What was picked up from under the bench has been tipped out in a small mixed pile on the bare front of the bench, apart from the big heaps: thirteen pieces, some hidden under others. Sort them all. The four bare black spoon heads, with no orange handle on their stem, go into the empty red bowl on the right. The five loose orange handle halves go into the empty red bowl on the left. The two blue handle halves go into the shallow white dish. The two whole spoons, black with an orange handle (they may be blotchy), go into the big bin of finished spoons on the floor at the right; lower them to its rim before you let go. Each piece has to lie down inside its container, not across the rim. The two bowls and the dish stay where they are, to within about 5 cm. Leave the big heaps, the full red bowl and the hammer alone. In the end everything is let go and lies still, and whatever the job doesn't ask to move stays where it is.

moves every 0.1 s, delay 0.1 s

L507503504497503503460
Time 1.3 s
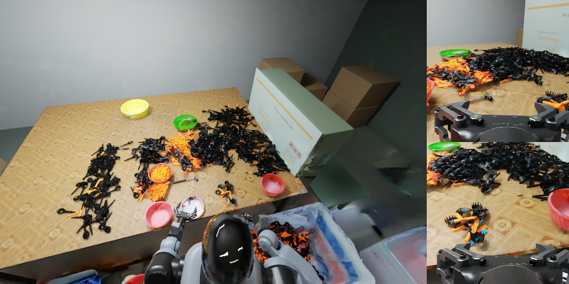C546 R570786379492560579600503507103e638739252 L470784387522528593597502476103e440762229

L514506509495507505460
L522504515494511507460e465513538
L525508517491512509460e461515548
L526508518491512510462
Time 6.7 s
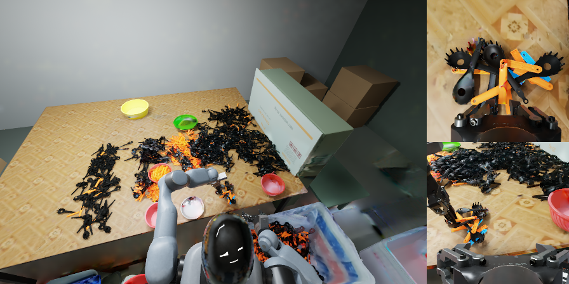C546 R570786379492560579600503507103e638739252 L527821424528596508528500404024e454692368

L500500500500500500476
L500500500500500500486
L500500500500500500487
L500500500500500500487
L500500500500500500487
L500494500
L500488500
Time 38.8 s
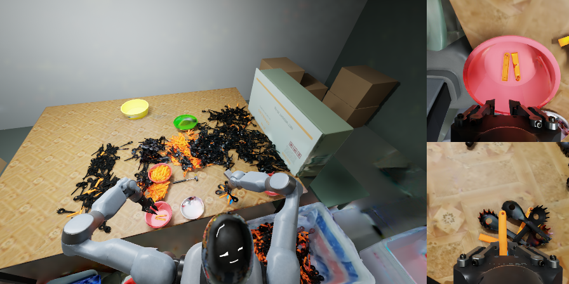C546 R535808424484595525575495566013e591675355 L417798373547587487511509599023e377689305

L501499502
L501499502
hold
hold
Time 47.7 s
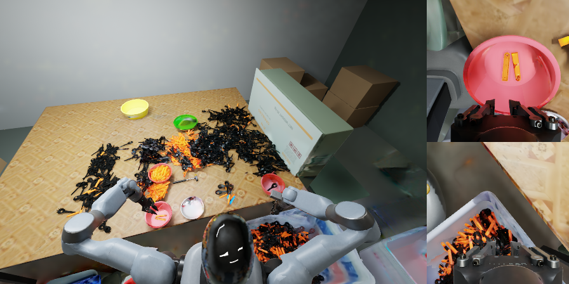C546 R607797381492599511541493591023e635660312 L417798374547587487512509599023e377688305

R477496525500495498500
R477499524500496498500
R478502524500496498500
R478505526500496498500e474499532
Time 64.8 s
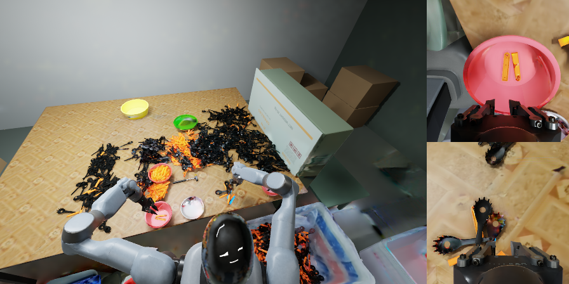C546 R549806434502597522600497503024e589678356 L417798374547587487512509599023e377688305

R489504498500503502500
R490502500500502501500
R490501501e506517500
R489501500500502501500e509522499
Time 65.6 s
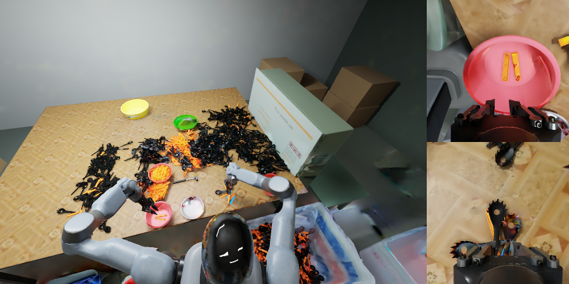C546 R541808434502597523600498497024e592690357 L417798374547587487512509599023e377688305

R493503498499502501500
R498501500
hold
Re503503499
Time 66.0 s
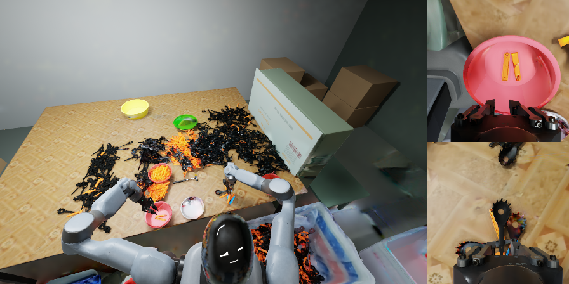C546 R539808434502597522600499495024e593694357 L417798374547587487512509599023e377688305

Re504503499
hold
hold
hold
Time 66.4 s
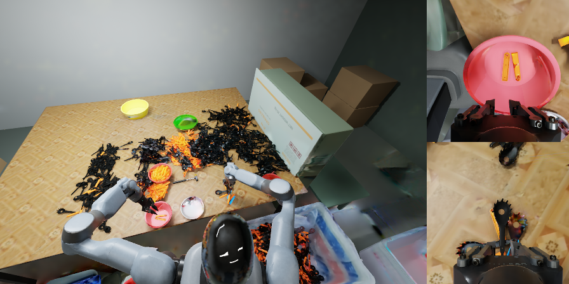C546 R539808433502598522600499495024e593695357 L417798374547587487512509599023e377688305

hold
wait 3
R501512503
R502522506
R501521503e498522500
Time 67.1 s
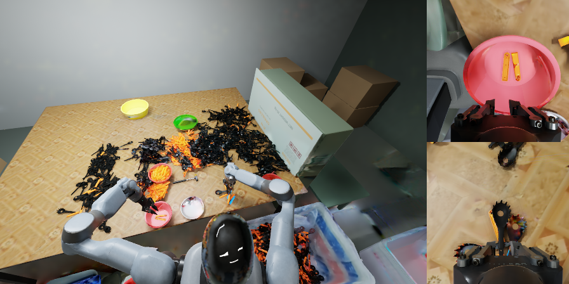C546 R540812435502597522600499496024e593698357 L417798374547587487512509599023e377688305

R500516503e500521499
R499514504
R500513504
R498510503
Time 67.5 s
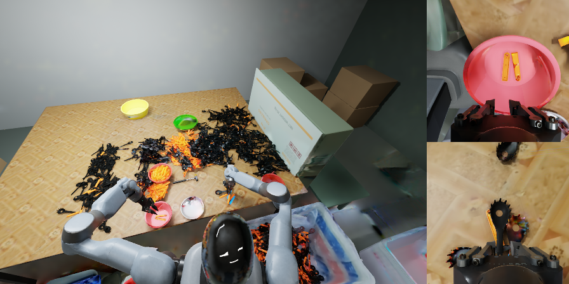C546 R540818436502598522600499495024e591704357 L417798374547587487512509599023e377688305

R499508502
R499508501
R499508501e499510499
R498508501e499510499
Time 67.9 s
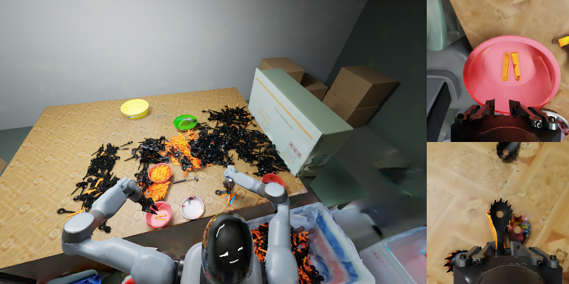C546 R540822437502597522600499496024e590707357 L417798374547587487512509599023e377688305

R498508501
R499504502
R498501501
hold
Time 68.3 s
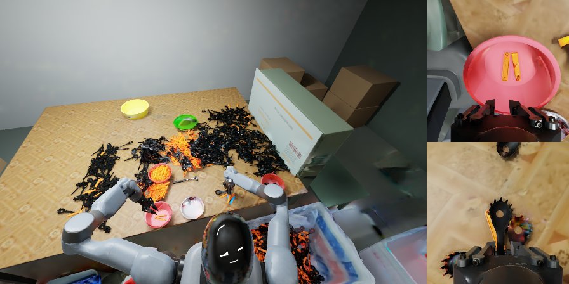C546 R541824437502598522600499495024e589709357 L417798374547587487512509599023e377688305

R498500500
hold
hold
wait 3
R500500500500500500477
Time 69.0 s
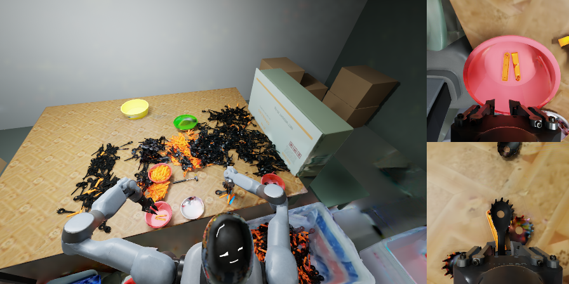C546 R540824437502598522600499495024e589709357 L417798374547587487512509599023e377688305

R500500500500500500476
R500500500500500500486
R500500500500500500489
R500500500500500500489
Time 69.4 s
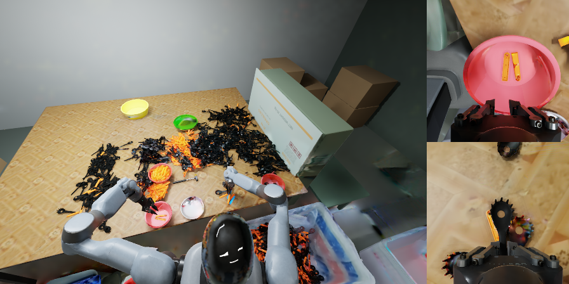C546 R540824437502598522600499495013e590708357 L417798374547587487512509599023e377688305

R500500500500500500489
R500493500
R500486500
R500474498
R501467496
R499468495
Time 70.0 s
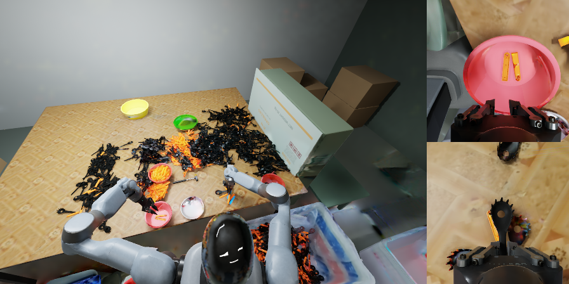C546 R540815436502598522600499495013e592705356 L417798374547587487512509599023e377688305

R499472494
R499485496e511498496
R500494499e506504497
R500501497
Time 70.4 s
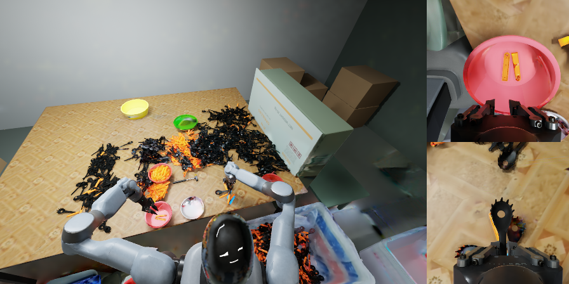C546 R540808435502597522600499496013e595701356 L417798374547587487512509599023e377688305

R502501498
hold
hold
hold
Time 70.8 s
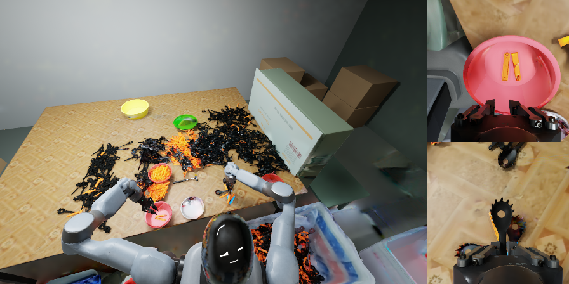C546 R540808435502598522600499496013e597701355 L417798374547587487512509599023e377688306

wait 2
R513497500501501500490 L513501505500498500500
R527493501 L526502510500497501500
R535489503502502500490 L535503511500497501500
R533488502503502500490 L536503511501496501500
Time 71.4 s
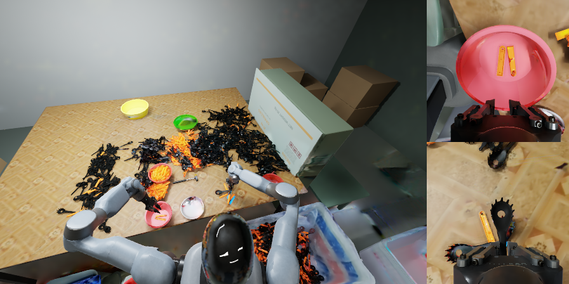C546 R549806435502597523600499494013e602700353 L425799378546588490507508599023e379686309

R530490500502502500490 L533503510500496502500
R531490500502502500490 L534503510500497501500
R532489501502502500490 L535503511501497501500
R531490501502502500490 L532503509500496502500
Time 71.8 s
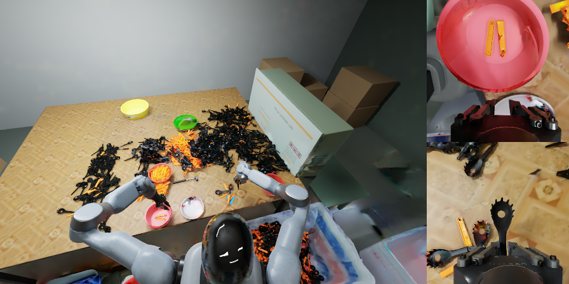C546 R563802435503597526600499490013e612697348 L439800384545589494500507600023e382685316

R531490501502502500490 L533502509500496502500
R532491501502502499490 L535503511500496501500e509504517
R532491501 L533503510500497501500e509505517
R531492501502502500490 L533504510500497501500
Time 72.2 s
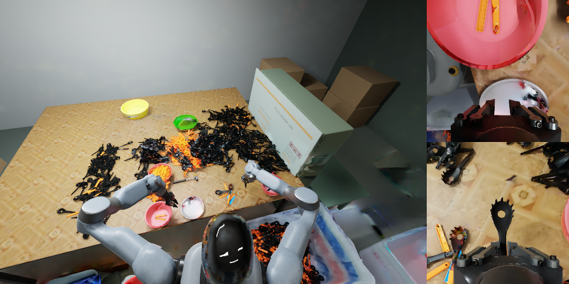C546 R576798436505596528599499488013e619695343 L452801389542590496493507600023e386684324

R534493502502503500490 L534503511501496501500
R533495501502502500490e512487489 L532503510501496502500
R533496501502502500490e510486490 L532503509500496502500
R537495502503503499490 L534503510500496501500
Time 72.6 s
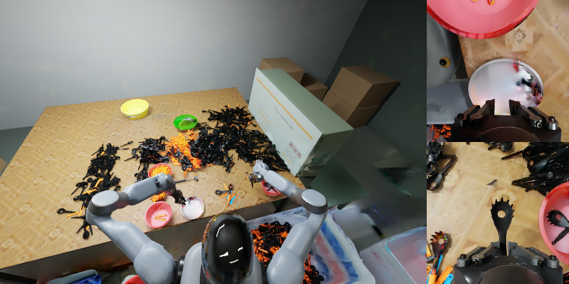C546 R589796436505595530599500485012e625692338 L465802395540592500486506599023e391685332

R535497502502502499490 L532503510500497501500
R534498502502502500490 L532503511500496502500
R535498502502503500490 L533503513501495502500
R536498501502503499490e506490492 L531503512501496501500
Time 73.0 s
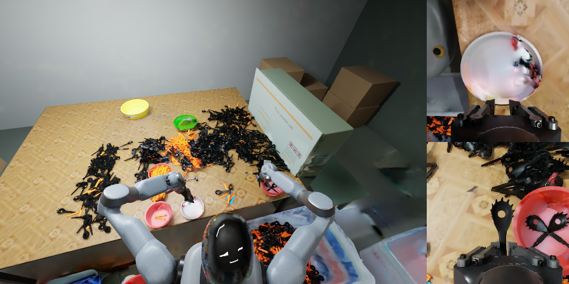C546 R603795437507594533598500481012e629690334 L479803400538592503480505598023e398686341

R535498502502502499490e505488494 L530504512500496502500
R537497503502503499490 L531504513500496502500
R538498502502503500490 L532502513501496501500
R534506501502502500490 L530503513501495502500
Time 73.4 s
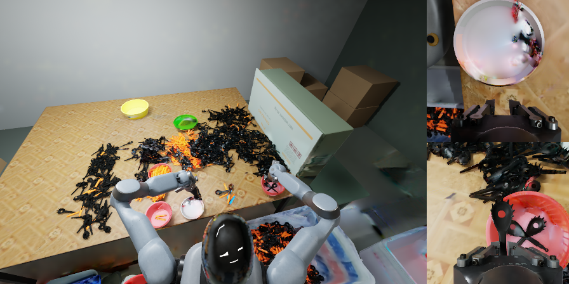C546 R619795438508593536598500478012e632688330 L493805406535593506473504596023e409687351

R533513500502503499490 L531504513500496502500e531496521
R530517499502503499490e499499501 L532503513500496501500e533493520
R520524500e495501506 L528503516502495502500
R512529502 L528503515501495503500
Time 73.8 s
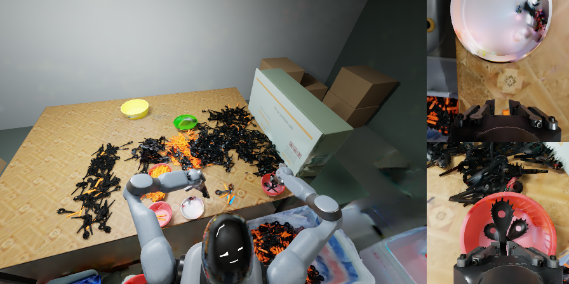C546 R628801438510592537597500475012e632690330 L505806411533594509467502594023e420687358

R505533501 L531503512500496502500e535496516
R505529499 L531502514501496501500e538492514
R504522501 L524502516502496502500
R501517502 L521502513501496502500
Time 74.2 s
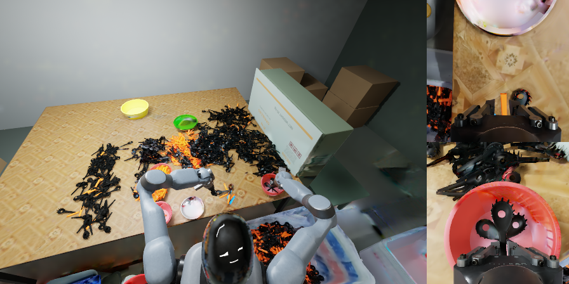C546 R629813438510592537597500475012e630694333 L518807415530595511462501592023e433686363

R501514501 L518503510500497501500e528493507
R501508501e494498507 L510501506e523487504
R501503501e494494506 L504500508501499502500
R502498503 L506500507
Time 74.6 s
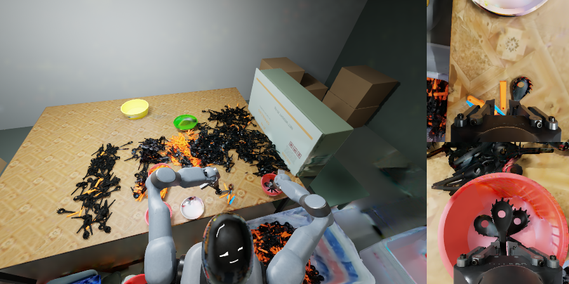C546 R629817437510593537597500475012e628696335 L523808418528595512459501591023e442685366

R501497503 L511501504501499500500
R500498502 L507501504501498500500e516492501
R500499502 L506501502e518489501
Re495494505 L505499505501499501500
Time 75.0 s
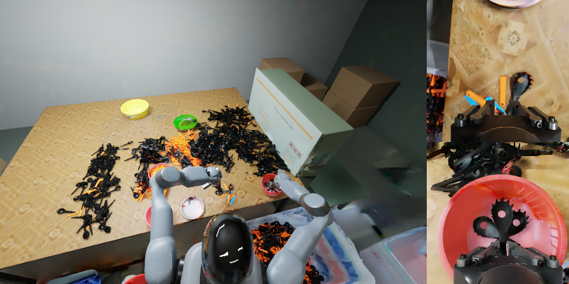C546 R630817438510592537597500475012e627695335 L527808419528595512458500591023e447684366

Re495493505 L504500506
R501498501 L505501504
L504501501e509498501
Le507496500
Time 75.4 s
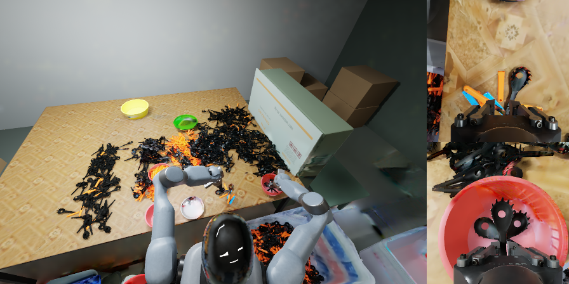C546 R629817438510592537597500476012e627693336 L529808420528595513457500590023e450682367

hold
hold
hold
hold
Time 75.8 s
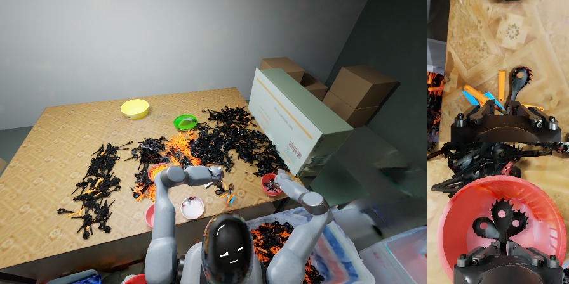C546 R630817438510592537597499475012e626693336 L529808420527595513457500590023e452682367

hold
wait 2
R500500500500501500514 L503514502
R500500500500501500513 L506527504
R500500500500500500510 L504527501
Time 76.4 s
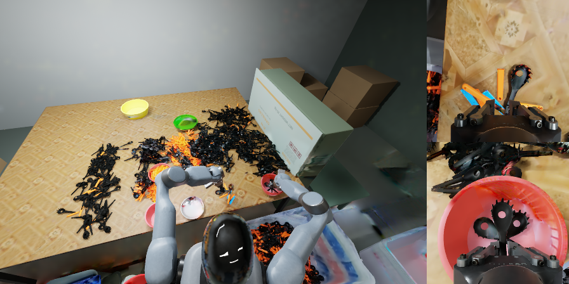C546 R630817438510592537597500475021e626693336 L531813421528595513457500590023e453685367

R500491500 L503521503
R500484500 L504518505
R501482500e501484498 L503518502
R501487499e499486500 L502514501
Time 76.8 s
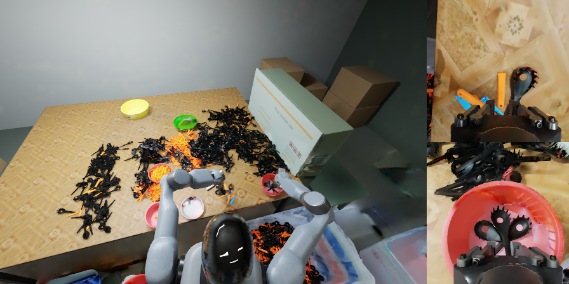C546 R630812438510592537597500475023e627690336 L532821422528595513457500590023e457691368

R500490499 L502510502
R499492499 L502509501
R500494498 L501509501
R502494498 L501509500
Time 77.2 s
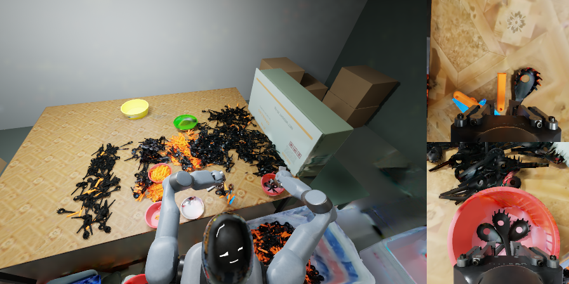C546 R629808439510592538597500475023e627686335 L533824423528595513457500590023e459694369

R501493498 L501508500
R501493498e497489501 L502508500
R501496498e495489503 L501506500
R501498500 L500503500e498508500
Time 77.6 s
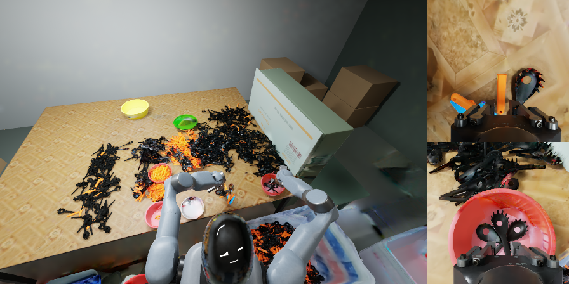C546 R630805438510592537597500475023e627684335 L534827423528595513457500590023e460697369

Le497506500
hold
hold
hold
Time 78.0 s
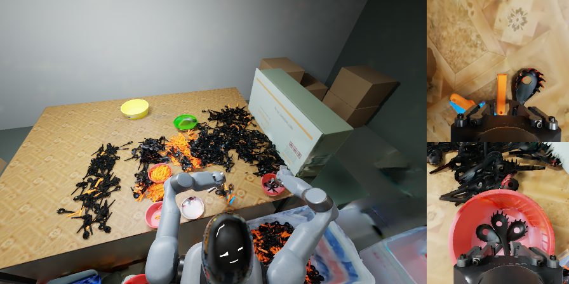C546 R630805438510592537597500475023e626682335 L534827423528595513457500590023e460698369

R500486500 L500501499500499501476
R500471500 L499501500500499501476
R501477501 L500492499500500500486
R500493500 L500483499500500500488
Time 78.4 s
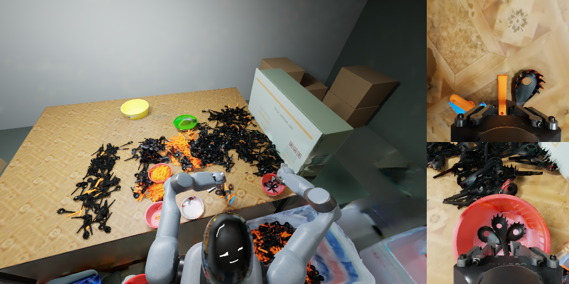C546 R630797439510592538597500475023e627679334 L533826423527595513456500590012e459696368

R500502497 L497474499500500500488
R501502497e495493504 L496473498500500500488
R501502498e494492504 L495477498
L497483497
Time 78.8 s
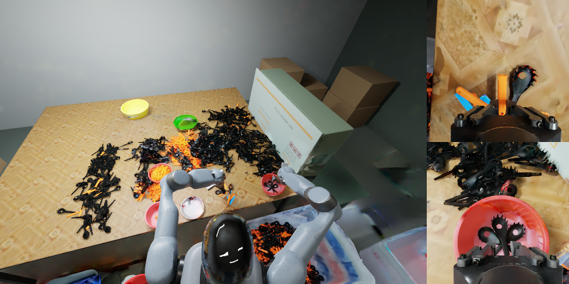C546 R630798438510592537597500475023e626678334 L532816423527595513456500590012e456690368

L497487497
L497489497
L497490498
Re494493504 L497491498
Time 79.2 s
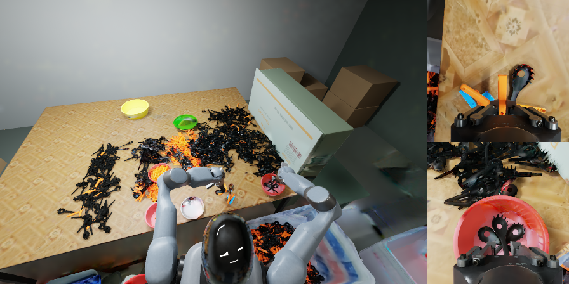C546 R630798438510592537597500475023e625677335 L531812422527595513456500590012e453686368

Re493492504 L497492498
R501498501 L497493499e502488499
L497493499e503487498
L497494499
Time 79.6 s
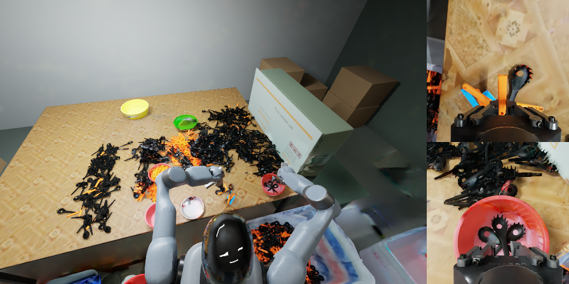C546 R629798438510592537597500475023e624676336 L530809422527595514456500590012e453683367

L499497498
hold
hold
hold
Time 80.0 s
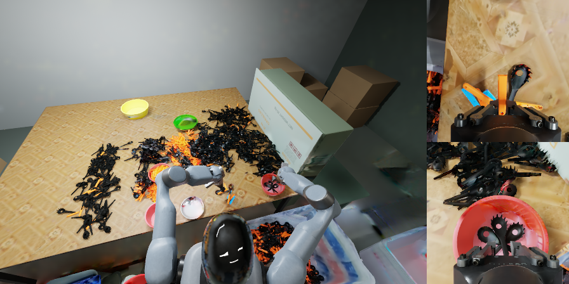C546 R630798438510592537597500475023e624676336 L530808421527595513456500590012e452681367

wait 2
L486497495500503501490
L473495490500506501490
L466493488500507501490
L468494485500508501490
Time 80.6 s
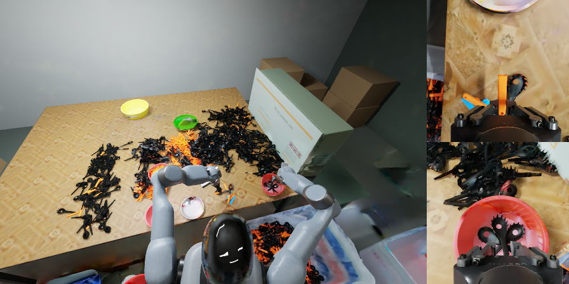C546 R630798438510592537597500475023e624676336 L520806418527596512462499593012e446677365

L469494485500508501490
L469494485499507501490
L468493486499507501490
L469493487500508500490
